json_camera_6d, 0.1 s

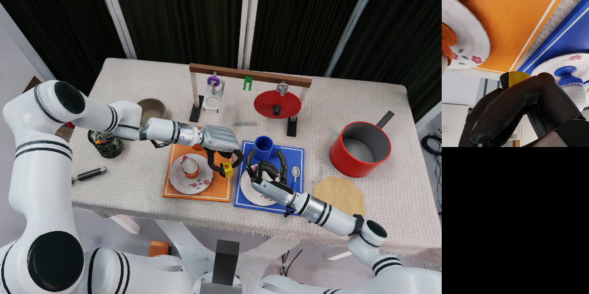R 120 16 739, 4 -76 64, -100 0 6, 56, tips -26 92 124, -40 138 137, -37 79 86, -44 88 62, -63 86 55. L 16 61 820, 18 90 41, 96 -25 12, 32, tips 5 93 116, 25 120 142, 24 83 82, 40 84 70, 57 81 61. Camera 834, 0 -47 -88
{"right": {"position": [0.120, 0.016, 0.739], "rotation": [0.042, 0.646, 0.762, -0.998, 0.000, 0.055], "gripper": 0.056, "thumb": [-0.026, 0.092, 0.124], "index": [-0.040, 0.138, 0.137], "middle": [-0.037, 0.079, 0.086], "ring": [-0.044, 0.088, 0.062], "little": [-0.063, 0.086, 0.055]}, "left": {"position": [0.016, 0.061, 0.820], "rotation": [-0.212, -0.370, 0.905, 0.961, -0.246, 0.124], "gripper": 0.032, "thumb": [0.005, 0.093, 0.116], "index": [0.025, 0.120, 0.142], "middle": [0.024, 0.083, 0.082], "ring": [0.040, 0.084, 0.070], "little": [0.057, 0.081, 0.061]}}

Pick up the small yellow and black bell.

{"right": {"position": [0.107, 0.014, 0.737], "rotation": [0.021, 0.631, 0.775, -0.999, -0.019, 0.042], "gripper": 0.063, "thumb": [-0.026, 0.093, 0.124], "index": [-0.040, 0.137, 0.137], "middle": [-0.037, 0.079, 0.086], "ring": [-0.044, 0.088, 0.062], "little": [-0.063, 0.086, 0.055]}, "left": {"position": [0.023, 0.034, 0.802], "rotation": [-0.207, -0.365, 0.907, 0.959, -0.261, 0.114], "gripper": 0.000, "thumb": [0.005, 0.093, 0.116], "index": [0.025, 0.120, 0.142], "middle": [0.024, 0.083, 0.082], "ring": [0.040, 0.084, 0.070], "little": [0.057, 0.081, 0.061]}}
